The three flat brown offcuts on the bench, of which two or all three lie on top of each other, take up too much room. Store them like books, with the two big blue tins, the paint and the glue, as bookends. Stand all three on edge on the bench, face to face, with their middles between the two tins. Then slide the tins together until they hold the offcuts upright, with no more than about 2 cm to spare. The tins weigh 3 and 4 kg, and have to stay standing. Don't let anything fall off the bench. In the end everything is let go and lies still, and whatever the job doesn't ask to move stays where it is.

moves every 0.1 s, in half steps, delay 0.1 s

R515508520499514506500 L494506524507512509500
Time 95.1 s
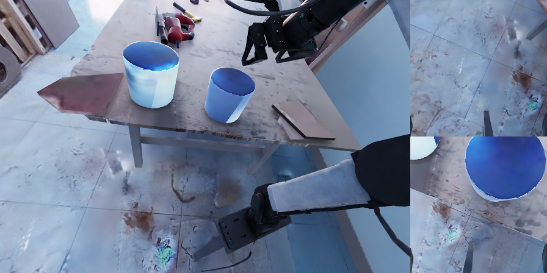C550 R542548350480587545591500541098 L379545284480587545592501539098

R530516541499528513500 L491512546512524516500
R542526560499538517500 L489514565519534526500
R542532569498542521500 L491504577526540531500
R540530568499542523500 L491492581532544536500
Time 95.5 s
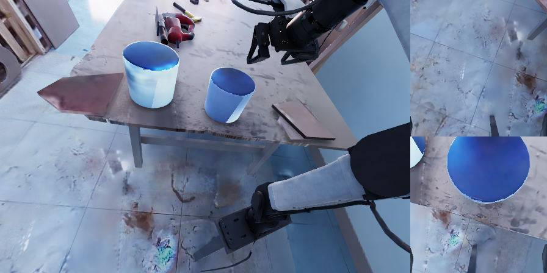C550 R549551357484587547597504525098 L378552291480585549596506529098

R540526568500544524500 L490484583534544537500
R541528566502544525500 L494488585534546537500
R542532564500542524500 L497492586534546537500
R544534563500542526500 L501500583532548538500
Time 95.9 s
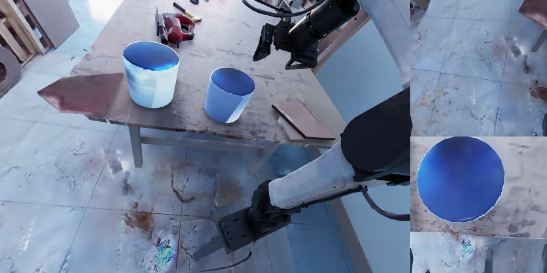C550 R556555365488586549599511505098 L376555300480577561598516513098

R546534564500542524500 L503502582532550538500
R545536561500544524493 L505502583533550539500
R546536559499544523493 L507504584532550538500
R546538559499544523483 L509512585530550537500
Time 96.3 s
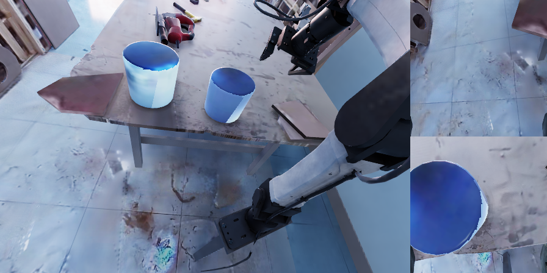C550 R566561375491586551596521480092 L377562311484566573595531492098

R551538559499544523487 L506516586530550537500
R550534561501544522478 L508520582530550537493
R552528562503544523484 L510518581530550537493
R553524563506544522476 L514516578532550538491
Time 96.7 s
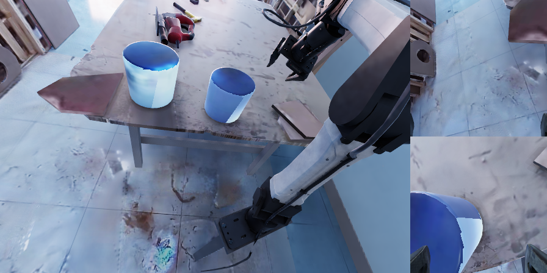C550 R574570383495587548586528458064 L377570321493558581586546476092

R553522563506544522484 L515516576532552538495
R554526561506544522476 L518522573532550538493
R552528562504542521484 L519524572533550539495
R552530560505542519476 L523530567534550537492
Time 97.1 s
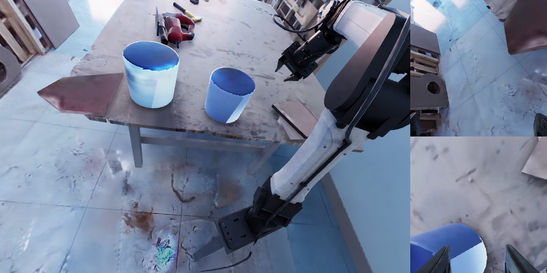C550 R583576391498587549572535440033 L377578331503549587571561464083

R552530560503542519484 L524532565534550537494
R553532558503544519482 L527536564532550536492
R556534557503544519489 L528540560530550535495
R559538554503546519488 L530542557529548532495
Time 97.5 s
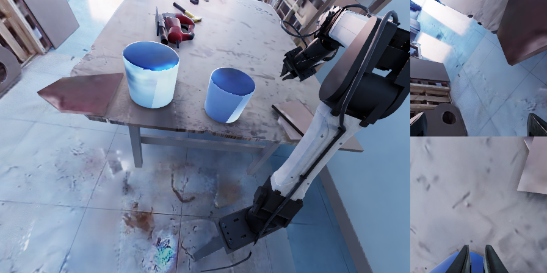C550 R590582399500588548557540428009 L379587339514542590555572458074

R560538552503548519494 L530540557531548533500
R560540552505550519500 L529532558533548534500
R559540550505550519500 L528528560535550535500
R560542548505552518500 L527530558535550535500
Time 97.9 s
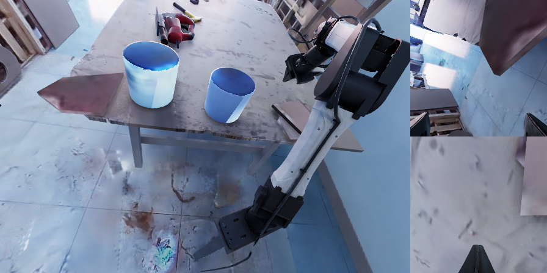C550 R600590407503588548533545417000 L382601347529536589533583455071

R562544547504552517500 L529536554535550535500
R561548544504552517500 L530542550534548532500
R562552542502552516500 L529548550531546529500
R544538528501538512500 L524528535523536521500
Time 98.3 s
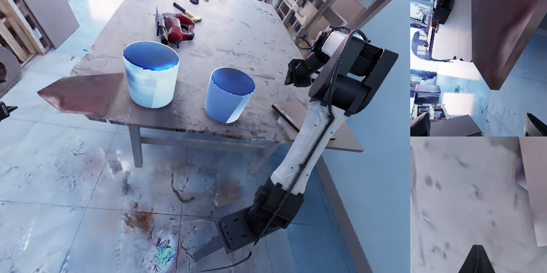C550 R607596414506587548511547413000 L384609354541530586514591461071

R538538523500532509500 L524526530522532519500
R532536521499528508500 L524524526521530516500
R535534524499526506500 L524530530522530514500
R529532515498520505500 L522530520514524508500
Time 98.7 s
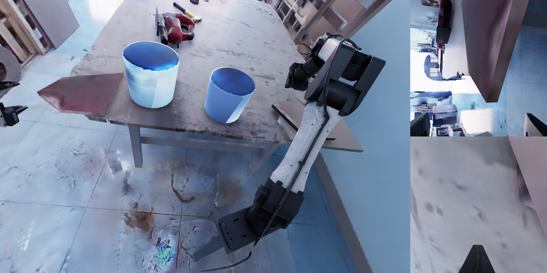C550 R612602418509587548495548413000 L385614360550526583500595470071

R523536503494516504500 L523524517510520507500
R519532502494512504500 L523512517510518507500
R515530505494510504500 L522510519511516505500
R514532502492510503500 L522516514507514503500
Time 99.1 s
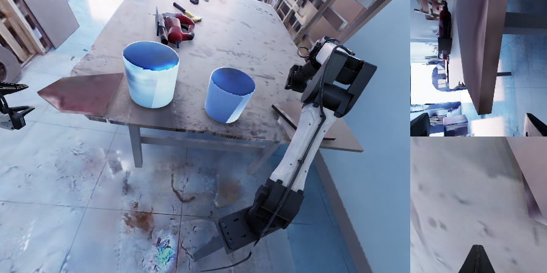C550 R615606421510587547488548413000 L387617363555524580492597477071

R512532497492508503500 L521520511504512502500
R512532497490508502500 L519518512504512502500
R512530497490508502500 L518516514504512500500
R514528497492508503500 L517516512504512500500
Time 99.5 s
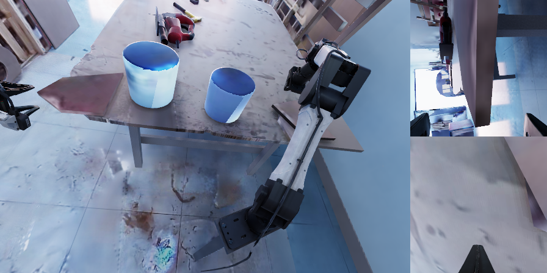C550 R616608423510588546485547413000 L389619365557523579489597479071

R510526491492506503500 L515516506503510499500
R507522488493504501500 L513512501501508498500
R507518490493504501500 L511506500501508498500
R506516492494504499500 L510504502501508498500
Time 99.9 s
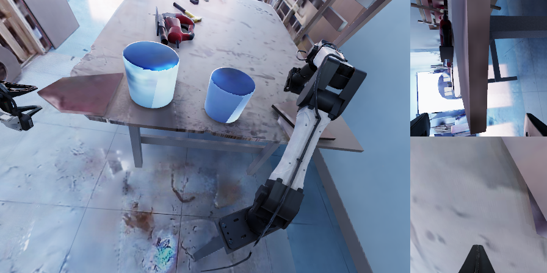C550 R617609423510589545484546413000 L390621366558523579489597480071

R504516491494502499500 L510504502501506498500
R506516492494502499500 L509506500499506497500
R503516493496502500500 L508510497
R503512493 L505508498
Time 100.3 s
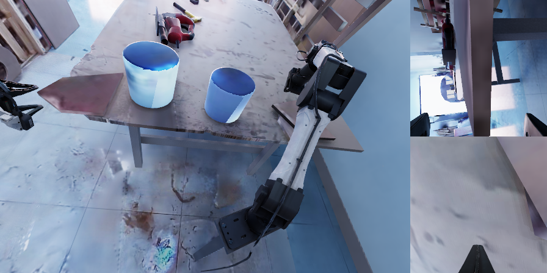C550 R617611422510589544484545412000 L391621366560522577488598482071

R502506495 L501504498
R502504496
R499504497
R499504497
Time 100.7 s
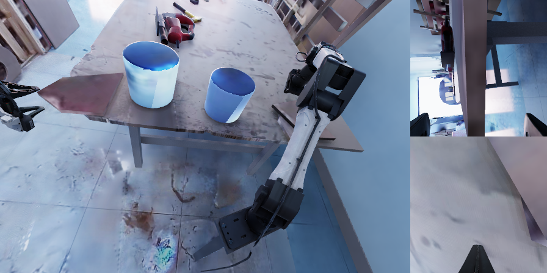C550 R618611422511589544483545412000 L391621366561522577489598481071

R499504497
hold
hold
R501496503
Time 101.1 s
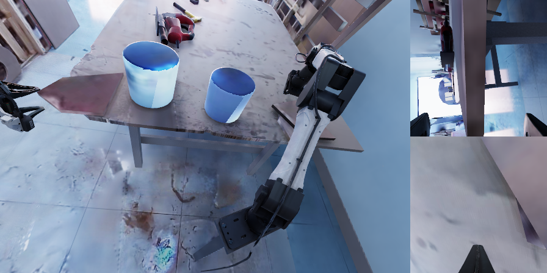C550 R618612421510590543483544412000 L391621366561522576489597481071

R501496503
R501496503
R499496502
R499496502
R499496502
R499496502
R499494502
R499496502
R499494502
R499494502
R499494502 L504490506
R499494502 L510484513
R499494502 L517482525
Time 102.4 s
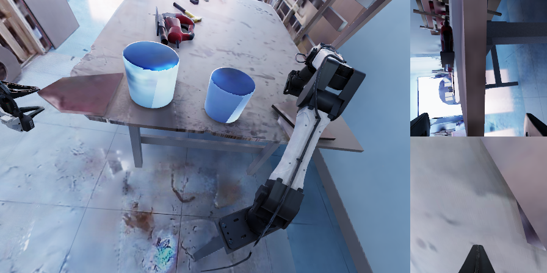C550 R618612421510590543483544412000 L391621366561522576489598481071

R499494502 L525484533
R499494502 L523488532
R499494502 L519500526496494498495
R499496502 L514512519493494497495
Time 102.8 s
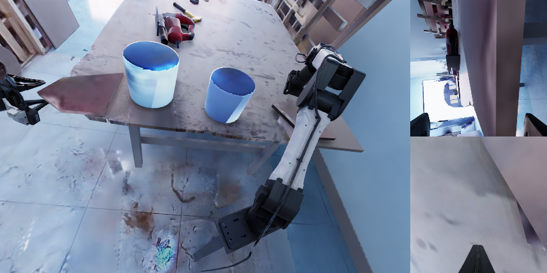C550 R618612421510590543483544412000 L395617371562521576487598484069

R499496502 L508518517493494497500
R499494502 L507518518493494497500
R500496500 L508520517493494495500
R502496501 L510522513492494494493
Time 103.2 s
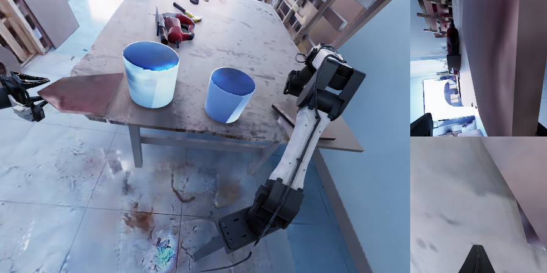C550 R618612421510590543483544412000 L397617374561521577487598484066

R499496502 L511522514493496495493
R499496502 L506518511495496498500
R499496502 L503514508495496498500
R502496501 L500514504495496498500
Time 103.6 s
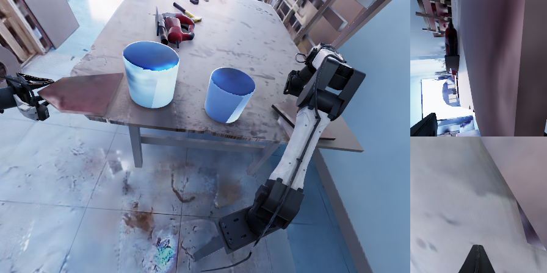C550 R618612421510590543483544412000 L398618375561521576487598483060

R502496501 L499514502495496498500
L499514502495496498500
L499514502495496498500
L499514502495496498500
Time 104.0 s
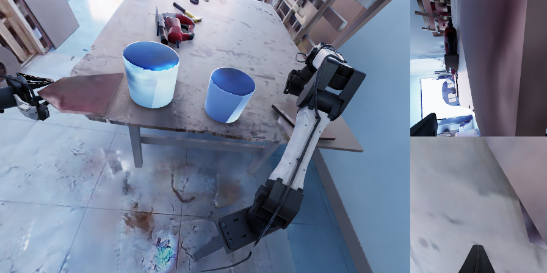C550 R618612422510590543483545412000 L398618375560521577488598483060

L502512501
L502508501
L503504499
hold
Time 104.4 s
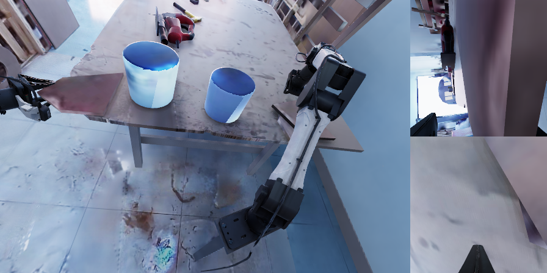C550 R618612421510590543483544412000 L398619375559523577489597480060

L501500498
L499500497
L499500497502502501471
L501500498502502501471
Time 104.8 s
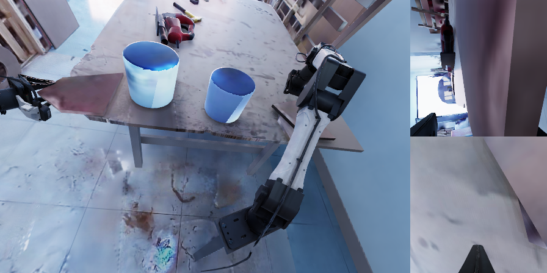C550 R618612421510590543483544412000 L398619375559523577489597480053

L501500498502502501485
L500494500
L499486502
L499486502
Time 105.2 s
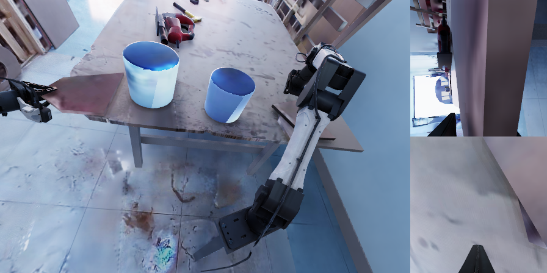C550 R618612421510590543483544412000 L398621375559524577489597478031

L498488499506502501469
L497490497504502500469
L499472497503502499485
L500474496490498498487
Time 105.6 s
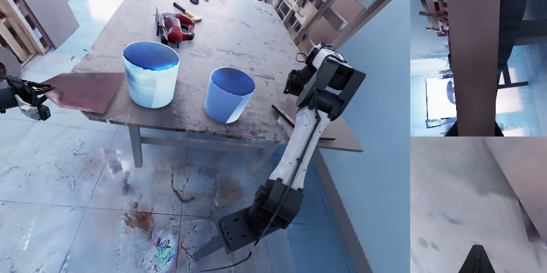C550 R618612421510590543483544412000 L398616376561517577487598488013

L503450497485496495489
L504428500483496495490
L501402498485494495490
L501368498490496498490
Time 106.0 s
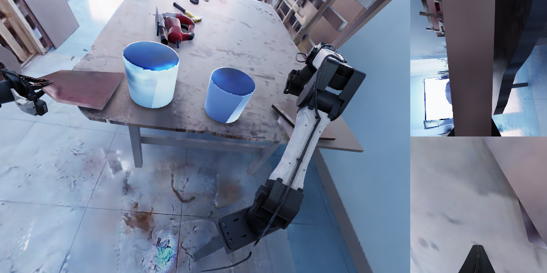C550 R618612421510590543483544412000 L398611376561521577489598482011

L499350502491492492490
L498346505491488485491
L500338511492484474491
L503354514501488478491
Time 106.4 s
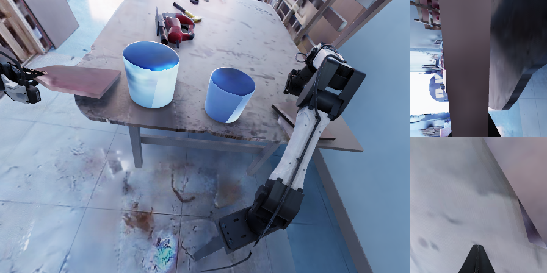C550 R618612421510590543483544412000 L398603375558527577494595470011

L504340515503484473491
L505354513511490481491
L508338512509486475491
L509350510514490482491
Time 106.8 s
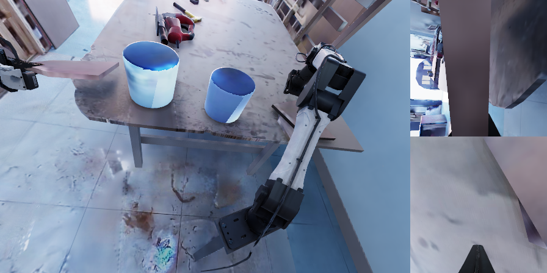C550 R618612421510590543483544412000 L398597376554528579510592461011

L511334509510486476491
L512348507516490483491
L521336507513486480491
L518352504517490486491
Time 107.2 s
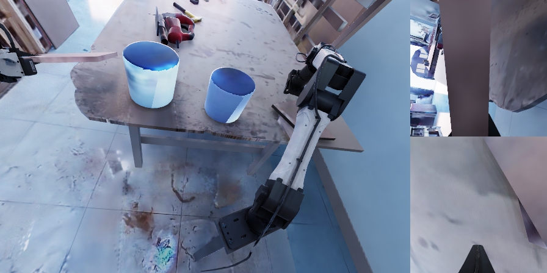C550 R618612421510590543483544412000 L399589377551527582522588457011

L525340502515486480491
L520354500519492486491
L531348498516488483491
L544340495515486480491
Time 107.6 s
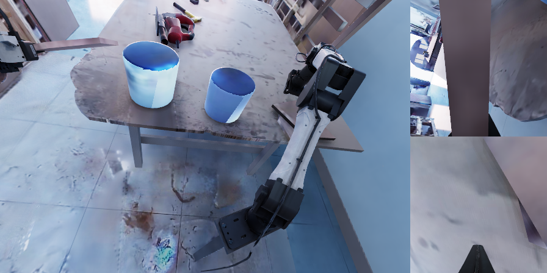C550 R618612421510590543483544412000 L402582378548526584531584456011

L535354494516488483491
L525364493522492490491
L509378495524496495491
L500394496524496500491
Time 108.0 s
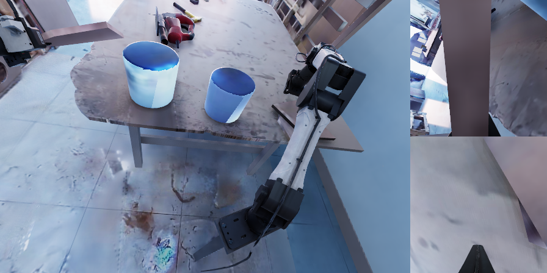C550 R618612421510590543483544412000 L408577378547526584538581454011

L493396495524496500491
L495394496526498500491
L496396494527498503491
L497406497526500505491
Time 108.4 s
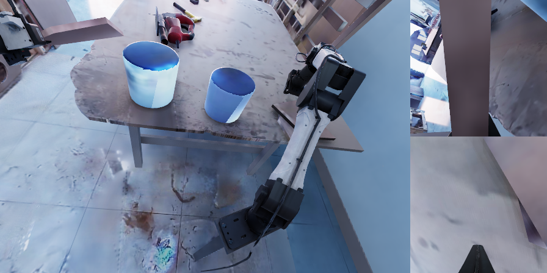C550 R618612421510590543483544412000 L408574378546525585540580455011

L496428498522500505491
L495462502514500504491
L496496505
L498512504
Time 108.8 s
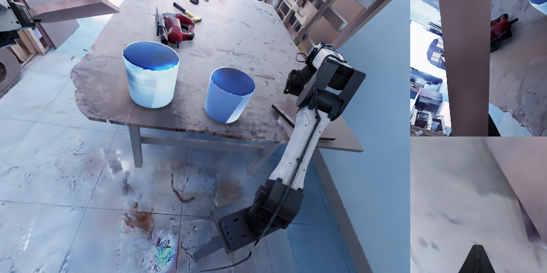C550 R618612421510590543483544412000 L408562378545516588538585465011

L500514504
L502514505
L502514505
L528508501491494490491
L555500500484488482491
L576496496478480475491
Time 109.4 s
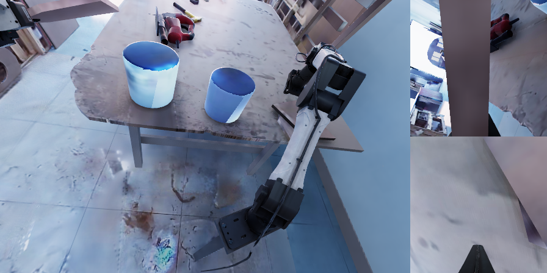C550 R618612421510590543483544412000 L408562378544516589541584464011

L594488489477478473491
L598476481479478473491
L585466480484476476491
L570462480488474477491
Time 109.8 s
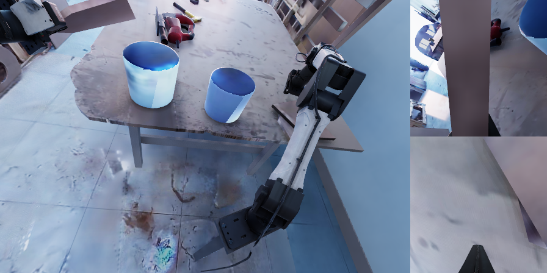C550 R618612421510590543483544412000 L427562377541521589552574458011

L565468480489474480491
L563474480488476482491
L563476480488476482491
L571476478488476482491
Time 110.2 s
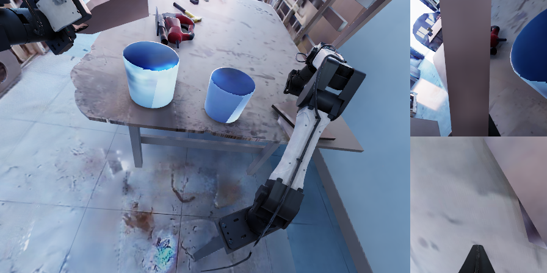C550 R618612421510590543483544412000 L438559376537523590561567458011

L573472477489478480491
L571464477491476481491
L567454477492476479491
L563442480494472478491
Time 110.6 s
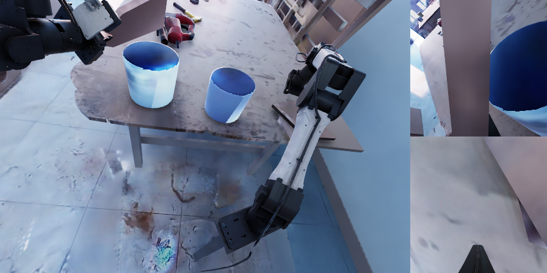C550 R618612421510590543483544412000 L454563372533531589569556454011

L564430482496472474491
L566428483496470470491
L568440484493468466491
L567458486486466463491
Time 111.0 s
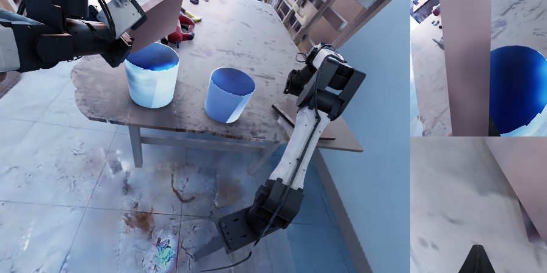C550 R618612421510590543483544412000 L468557369529533590579544458011

L566480489479464463491
L565504496475462463491
L564528499470460463491
L556548501468458464491
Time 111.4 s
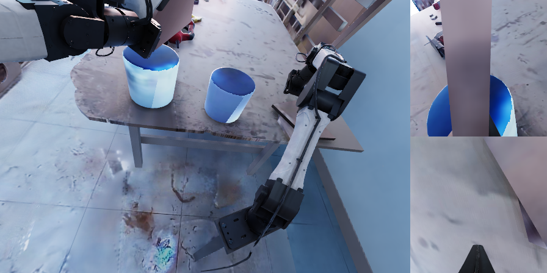C550 R618612421510590543483544412000 L481549367527534590589526463011

L549554502467458466491
L542552503472456464491
L538546508477456464491
L539548515486462468491
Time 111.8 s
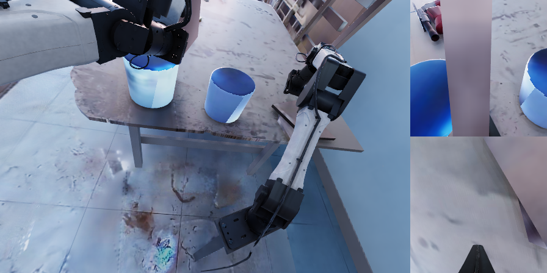C550 R618612421510590543483544412000 L494556366522545587597498476011

L542554523495468472491
L528572525501476483491
L518584528503480493491
L505588528507484499491
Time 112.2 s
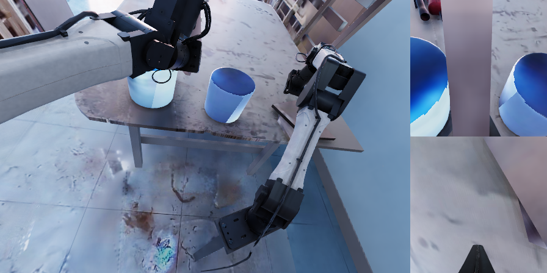C550 R618612421510590543483544412000 L502565368521547586597484484011

L498592530507484503491
L493598525508486508491
L494598524508488508491
L489600519507488509491
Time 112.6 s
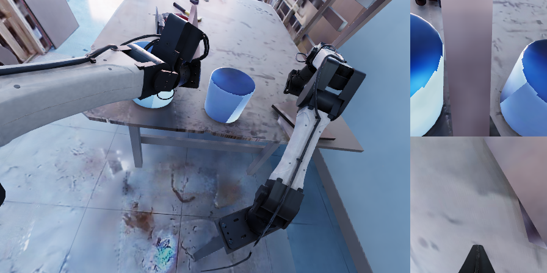C550 R618612421510590543483544412000 L503577370521548585597482486011

L487598516507490509491
L483592514507490509491
L482580512506490511491
L481568514507490509491
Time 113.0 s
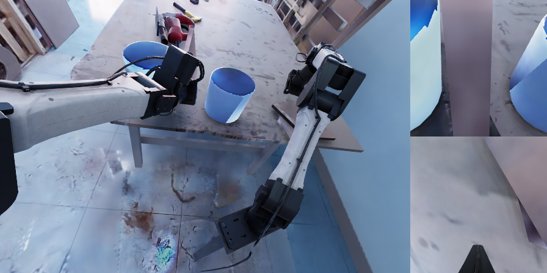C550 R618612421510590543483544412000 L503593370520550584598484487011

L482546512507490509491
L477540512507490509491
L476538511507490509491
L474542510507490509491
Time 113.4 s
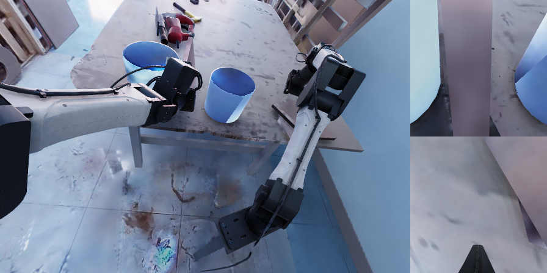C550 R618612421510590543483544412000 L503596370520550585598483487011

L473548508504490511491
L473550508503490512491
L475550507503490512491
L475548507503490512491
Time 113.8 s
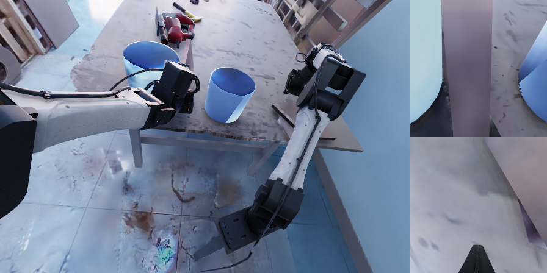C550 R618612421510590543483544412000 L502599371520549585598483487011

L475546507503492512491
L475540507503492512491
L475536507503492512491
L476534505503492512491
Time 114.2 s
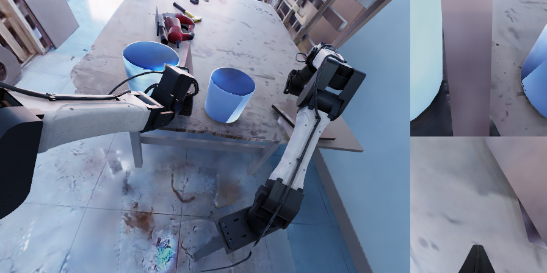C550 R618612421510590543483544412000 L501601371520549585598483487011

L477534503503492512491
L479534504503492512491
L479532504503492512491
L480530502501492513491
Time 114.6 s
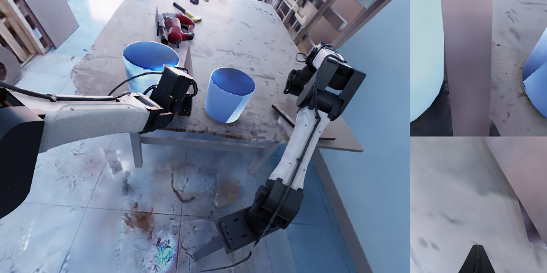C550 R618612421510590543483544412000 L501602371519547586598483487011

L480526500499492513491
L484522497498494510491
L488520497497496507491
L493518497496498505491
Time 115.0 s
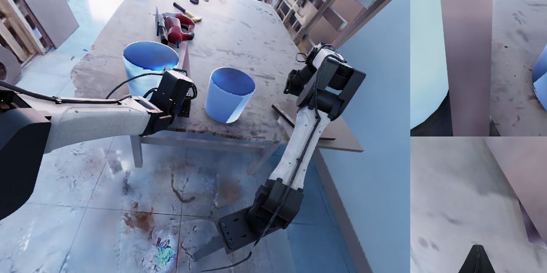C550 R618612421510590543483544412000 L499603372515546587599487489011

L495516496494500504491
L498516495495500502491
L498516495493500501491
L498516495493500501491
L498514495495500502491
L498514495495500502491
L498514495495500502491
L498514495495500502491
L498514495495500502491
L498514495495500502491
L498514495495500502491
L498514495495500502491
L498512495495500502491
L498512495495500502491
L498512495495500502515
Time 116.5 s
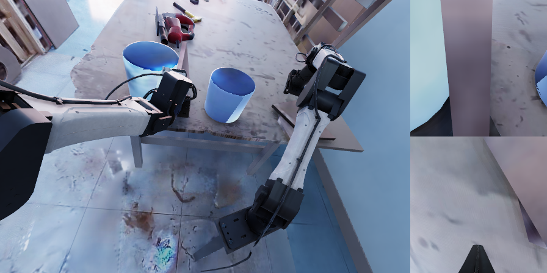C550 R618612421510590543483544412000 L499603372515546588599487490011

L498512495495500502515
L499508497497500503512
L505496502
L508490506506502496500
